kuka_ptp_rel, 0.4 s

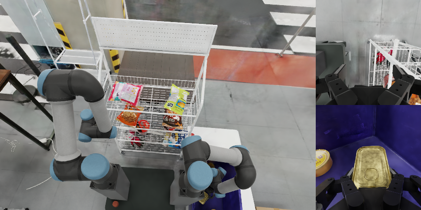R joints -261 30 68 218 -127 150, 19 -485 258, -69 48 -54, 57 82 0, 56. L joints -175 -48 146 -195 -92 -88, 348 406 763, 12 -3 -99, 99 5 12, 85. Camera -196 -40 1943, 57 2 -82, 8 -100 3

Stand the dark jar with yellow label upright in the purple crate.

R: PTP_REL {A1 0.01, A2 -0.03, A3 -0.04, A4 0.08, A5 0.01, A6 0.01}
R: GRIP(46.2)
L: GRIP(85.0)
